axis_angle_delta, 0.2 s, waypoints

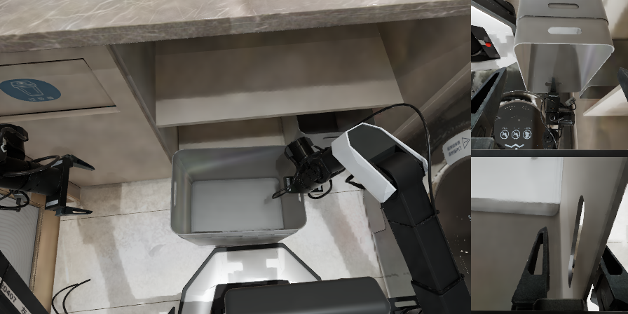R 344 -162 289, 4 10 -99, -4 -99 -10, 33. L 338 360 497, 1 -46 -89, 100 0 0, 100. Camera 117 40 1183, 36 -3 -93, -9 -100 0

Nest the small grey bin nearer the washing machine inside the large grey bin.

right position: -0.8 -0.7 2.3; rotation: -0.51 0.84 -0.20 2.2; gripper: 7.5
left position: 0.0 0.0 0.0; rotation: -1.00 0.02 -0.03 0.1; gripper: 10.1
